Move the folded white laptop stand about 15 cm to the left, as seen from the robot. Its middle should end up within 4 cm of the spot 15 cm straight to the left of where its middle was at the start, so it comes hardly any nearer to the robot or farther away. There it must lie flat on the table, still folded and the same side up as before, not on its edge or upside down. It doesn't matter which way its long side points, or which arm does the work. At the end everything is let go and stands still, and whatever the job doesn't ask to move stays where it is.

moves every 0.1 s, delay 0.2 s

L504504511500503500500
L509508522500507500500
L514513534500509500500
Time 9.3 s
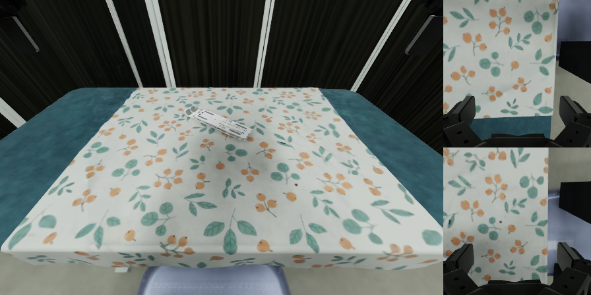C545 R560516294499600499495499400085e555431176 L436516301502600499498499400085e430432183

L518518543499510500500
L520521548498510501500
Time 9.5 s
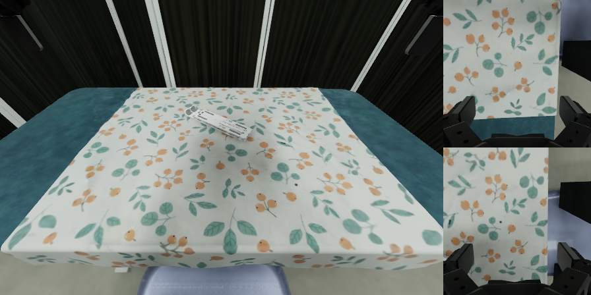C545 R560516294499600499495499400085e555431176 L437517304502600501495501400085e429430186

L521523550497510501500
L521524550497509501500
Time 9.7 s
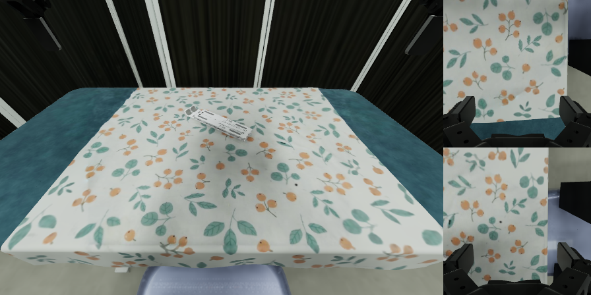C545 R560516294499600499495499400085e555431176 L439518308502600502491502400085e429429190

L520524550497509500500
L520524549498509500500
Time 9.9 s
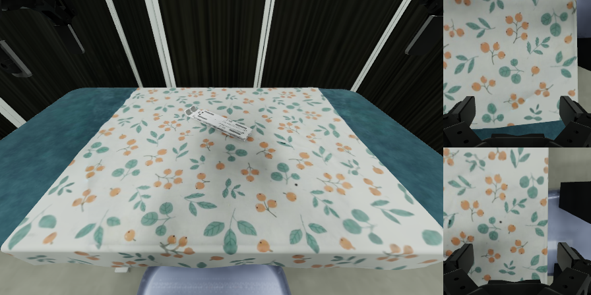C545 R560516294499600499495499400085e555431176 L442521315501600501487501401085e430426198

L520524548498509500500
L520524548498509500500
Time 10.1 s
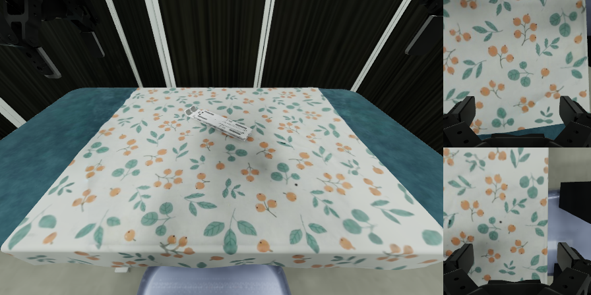C545 R560516294499600499495499400085e555431176 L445525323501600501482501402085e431424209

L521525547498509500500
L521525548499509500500
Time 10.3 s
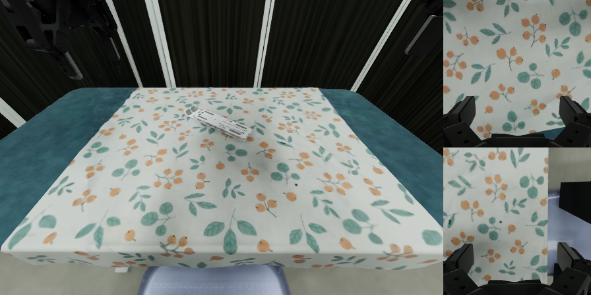C545 R560516294499600499495499400085e555431176 L447527328501600500479501402085e431423216

L520526547499509500500
L520527547499509500500
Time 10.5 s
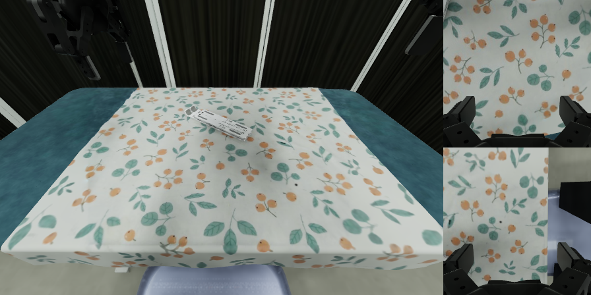C545 R560516294499600499495499400085e555431176 L450531335500600500474500403085e433423225

L519528547499510500500
L519529547499510500500
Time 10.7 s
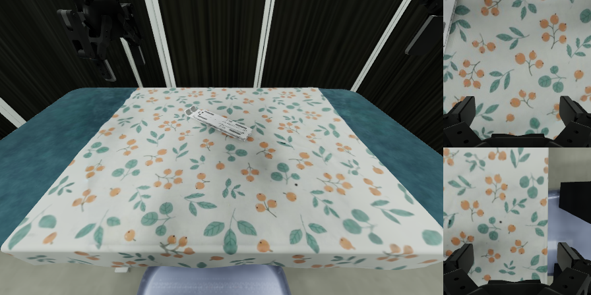C545 R560516294499600499495499400085e555431176 L452533340500600500472500404085e434424231

L519530547499509500500
L519531546499509500500
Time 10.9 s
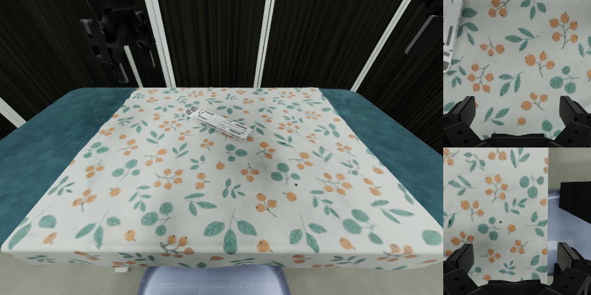C545 R560516294499600499495499400085e555431176 L455537346501600500467500405085e435425238

L519531546500509500500
L518532546500509501500
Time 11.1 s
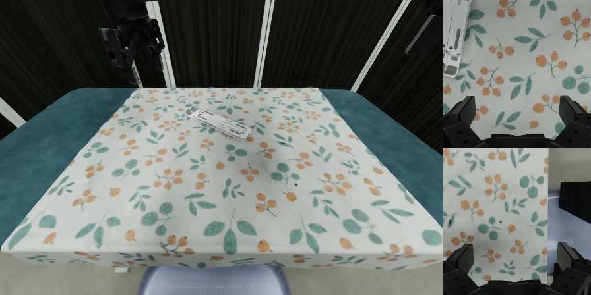C545 R560516294499600499495499400085e555431176 L457540352501600500464500407085e437427245

L518533545500510501500
L517533545500510501500
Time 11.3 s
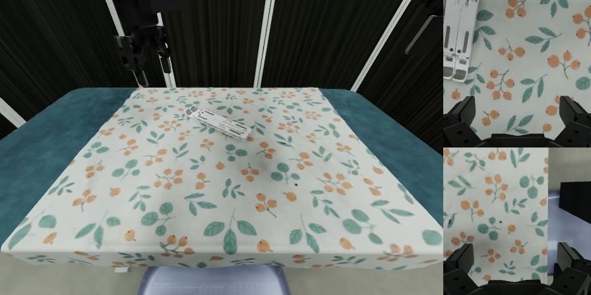C545 R560516294499600499495499400085e555431176 L460545359501600500459500409085e438431254

L516535544500510501500
L515536544500510501500
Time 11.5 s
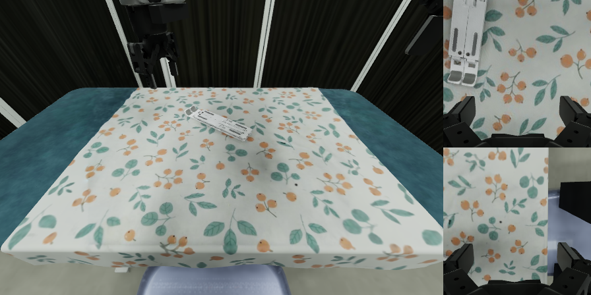C545 R560516294499600499495499400085e555431176 L462548363501600500457500410085e439433259

L515537543500510502500
L514537541500509502500
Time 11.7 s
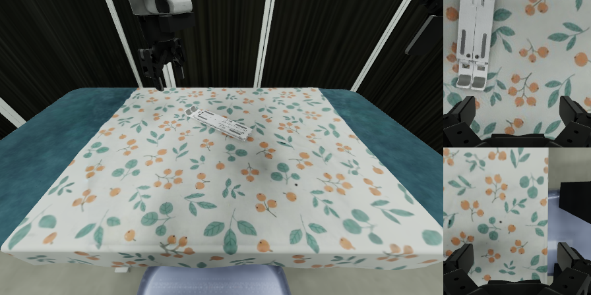C545 R560516294499600499495499400085e555431176 L465553369501600500453500412085e441437265

L513536537501508501500
L511532532501508501500
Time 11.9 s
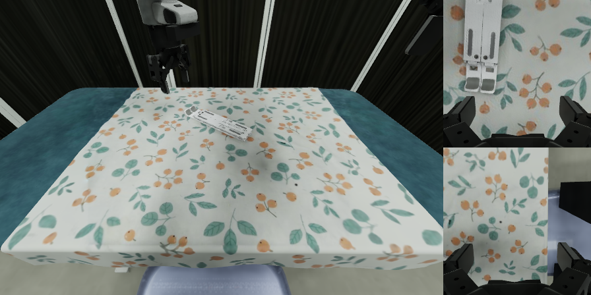C545 R560516294499600499495499400085e555431176 L467558374501600499449500414085e442441270

L509527526501507501500
L507522522501506501500
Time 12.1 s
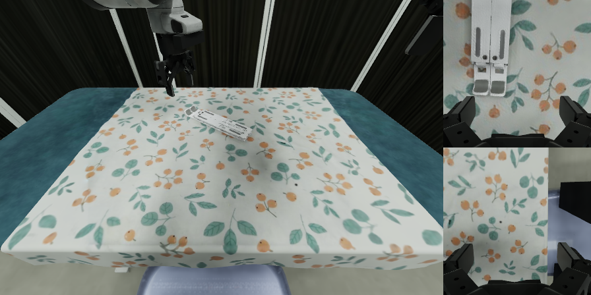C545 R560516294499600499495499400085e555431176 L469563378501600499447500415085e443446275

L505515516501505501500
L504513513501503501500
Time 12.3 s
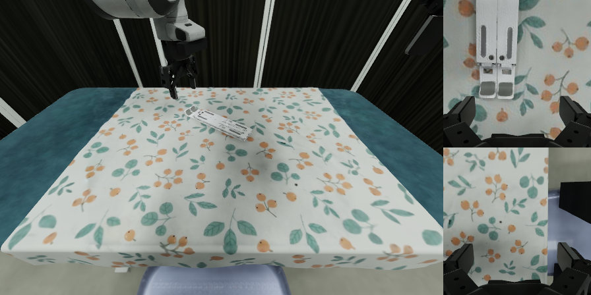C545 R560516294499600499495499400085e555431176 L470566381501600499444500417085e444449279

L503512511
L503512510
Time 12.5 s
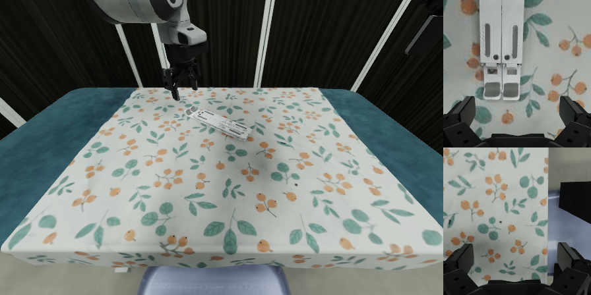C545 R560516294499600499495499400085e555431176 L470568383501600500443500418085e444451281

L503513510
L503513510
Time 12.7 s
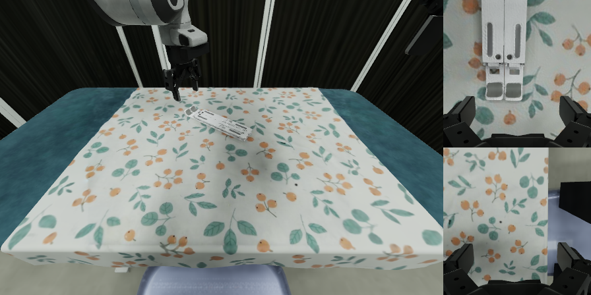C545 R560516294499600499495499400085e555431176 L471569384501600500443500418085e444452281

L503514510
L503512509
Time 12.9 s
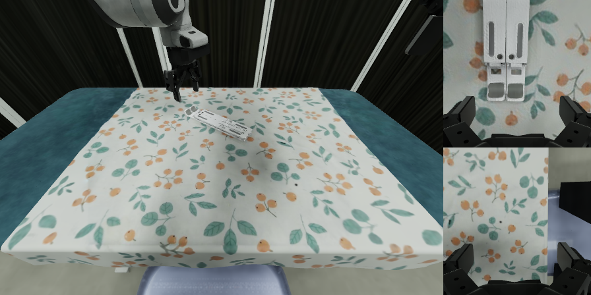C545 R560516294499600499495499400085e555431176 L471570385501600500443500418085e445453282

L502510508
L502507506
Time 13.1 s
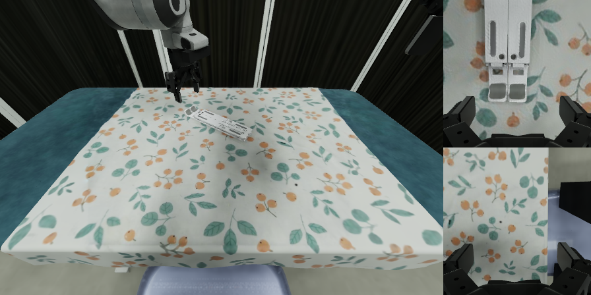C545 R560516294499600499495499400085e555431176 L471572386501600500443500418085e445454283

L501506505
L501505505
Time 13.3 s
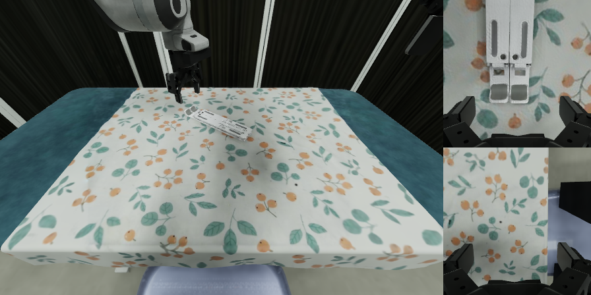C545 R560516294499600499495499400085e555431176 L472572386501600500443500418085e445455284

L501505504
L501504504
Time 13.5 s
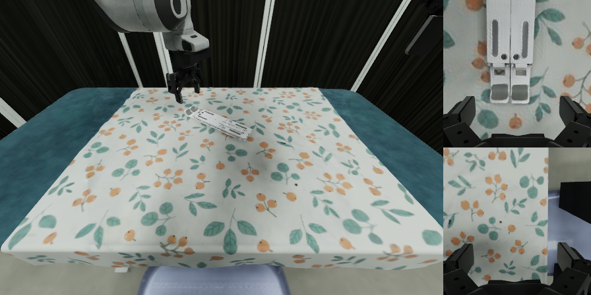C545 R560516294499600499495499400085e555431176 L472573386501600500443500418085e445455284

L501504503
L501502501
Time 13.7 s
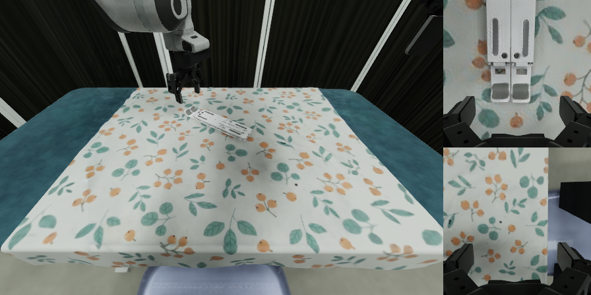C545 R560516294499600499495499400085e555431176 L472573387500600500442500418085e445456284

hold
hold
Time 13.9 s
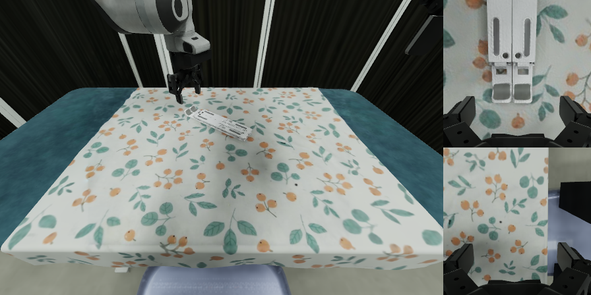C545 R560516294499600499495499400085e555431176 L472574387500600500442500419085e445456284

hold
hold
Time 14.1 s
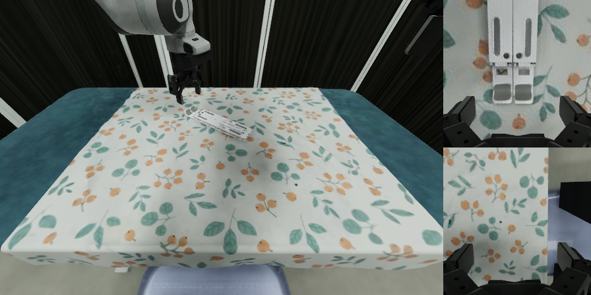C545 R560516294499600499495499400085e555431176 L472574387500600500442500419085e445457285

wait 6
L499509504499501500500
L498518507
L498520508
L499525509
L499525509
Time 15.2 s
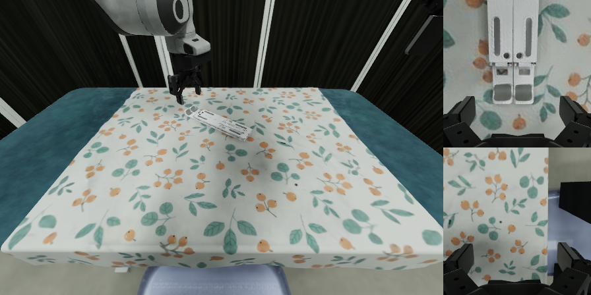C545 R560516294499600499495499400085e555431176 L472575388500600500441500419085e445457285

L499524509
L498521508
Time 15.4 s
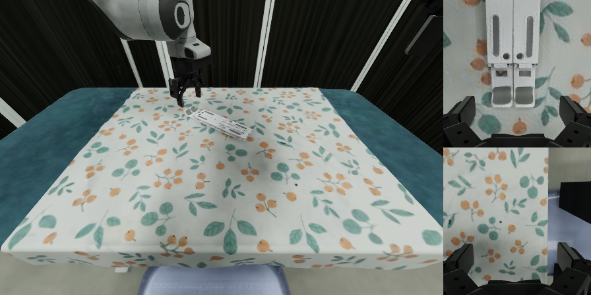C545 R560516294499600499495499400085e555431176 L472578388500600499441499419085e446459287

L498517508
L498514507
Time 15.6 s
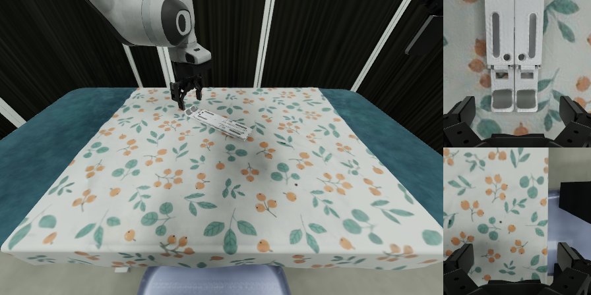C545 R560516294499600499495499400085e555431176 L472581388500600499441499419085e446461288

L498513507
L498513506
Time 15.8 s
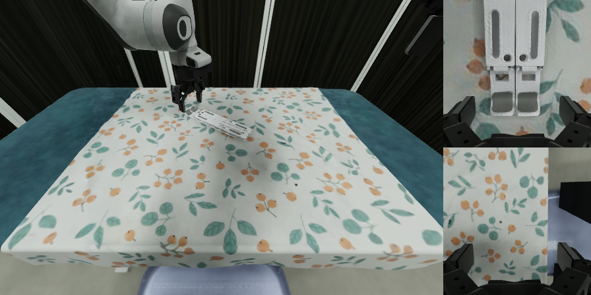C545 R560516294499600499495499400085e555431176 L472584389500600499441499419085e446463289

L498514506
L498512506
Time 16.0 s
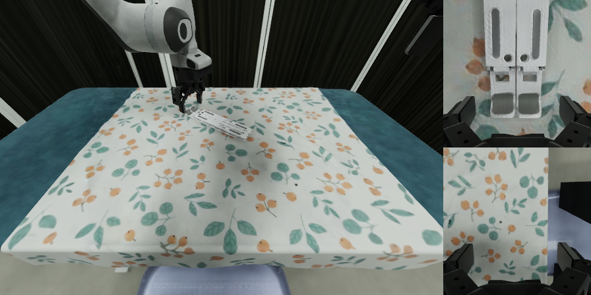C545 R560516294499600499495499400085e555431176 L472585389500600499441499419085e446463289

L498509506
L498506506
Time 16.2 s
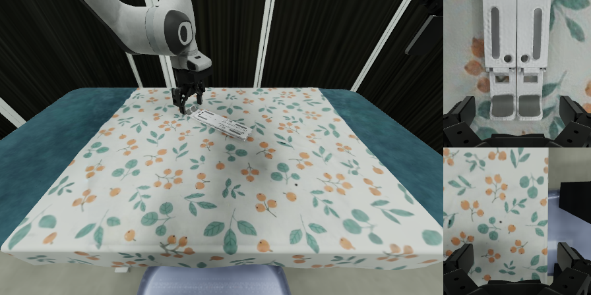C545 R560516294499600499495499400085e555431176 L472586389500600499441499419085e446464290

L498504505
L498504505
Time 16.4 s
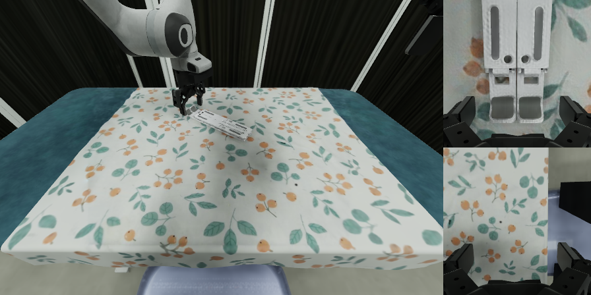C545 R560516294499600499495499400085e555431176 L472587389500600499441499419085e446465290

L498504504
L498504503
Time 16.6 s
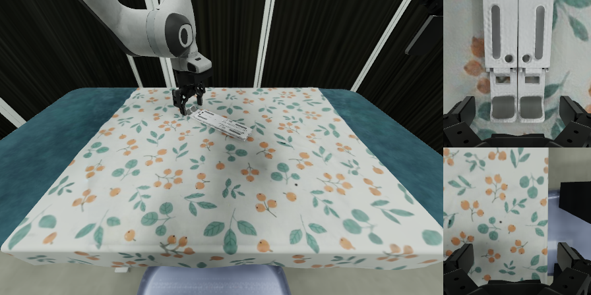C545 R560516294499600499495499400085e555431176 L472587389500600499441499419085e446465290

L499503502
hold
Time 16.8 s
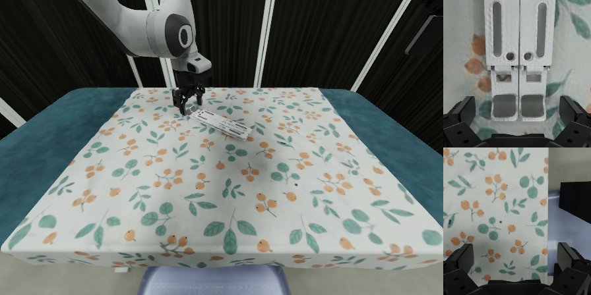C545 R560516294499600499495499400085e555431176 L472588390500600500442499419085e446466290

hold
hold
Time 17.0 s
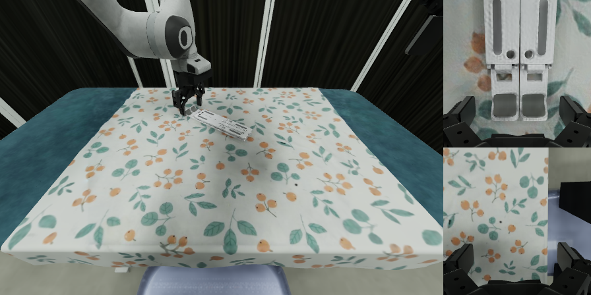C545 R560516294499600499495499400085e555431176 L472588390500600500441500419085e446466291

L500498499
L500498499
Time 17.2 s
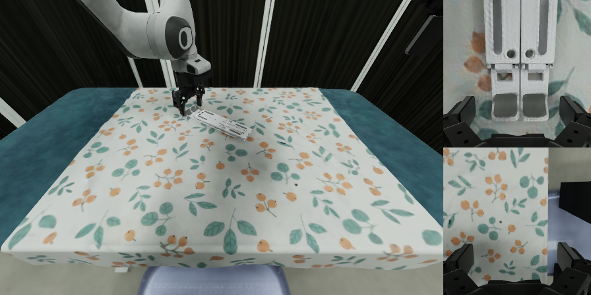C545 R560516294499600499495499400085e555431176 L472588390500600500441500419085e446466291

L500499498
L500499498
L500499498
L500499498
L500499498
L500499498500501500460
L500499498500501500460
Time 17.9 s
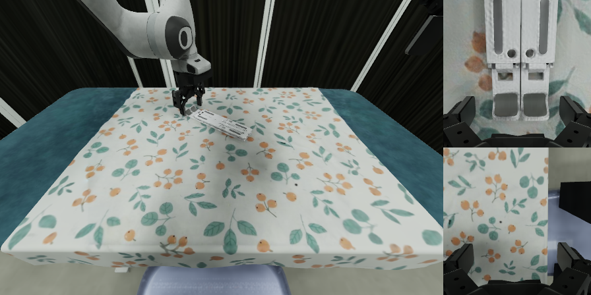C545 R560516294499600499495499400085e555431176 L472588391500600500441500419085e446466291

L500499498500501500460
L500499498500500500460
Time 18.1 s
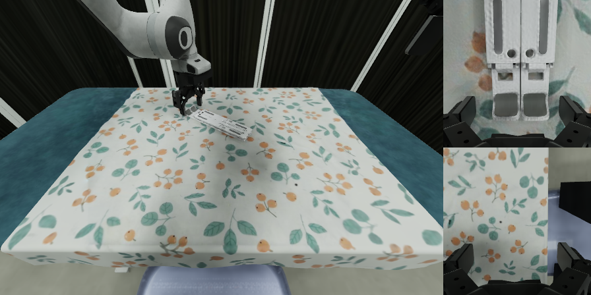C545 R560516294499600499495499400085e555431176 L472588391500600500441500420077e446466291

L500499498500500500460
L500499498500500500460
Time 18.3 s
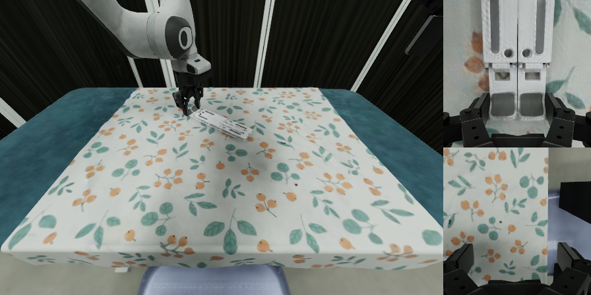C545 R560516294499600499495499400085e555431176 L472588391500600500440500420054e446466291

L500499499500500500460
L500499499500500500460
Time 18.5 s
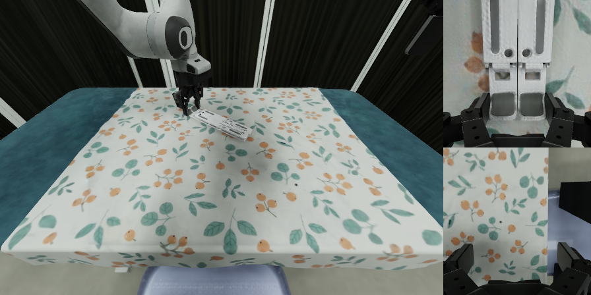C545 R560516294499600499495499400085e555431176 L472588391500600500440500420054e446466291

hold
hold
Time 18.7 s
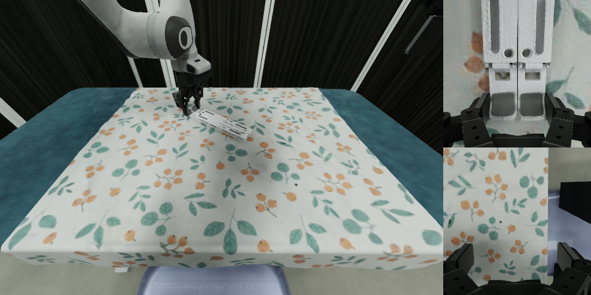C545 R560516294499600499495499400085e555431176 L472588390500600500440500420054e446466291

hold
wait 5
L497492500
